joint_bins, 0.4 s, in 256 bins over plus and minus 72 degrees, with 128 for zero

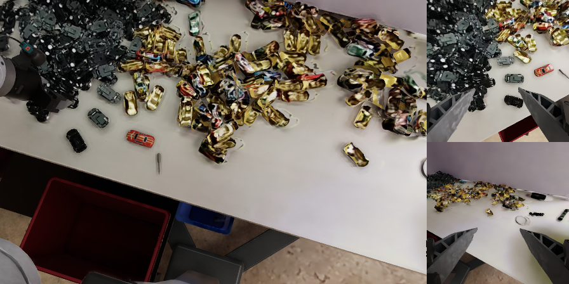R joints 6 50 -33 -119 51 6 34, 252 -408 193, 77 30 -57, 36 -93 0, 78. L joints 157 -7 -134 -102 -61 45 -21, 342 417 115, 30 -15 -94, -40 -92 2, 78. Camera 117 -14 842, 29 8 -95, 28 -96 0

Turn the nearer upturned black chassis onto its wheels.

128 128 128 128 128 128 128 255 142 179 140 140 70 131 165 255
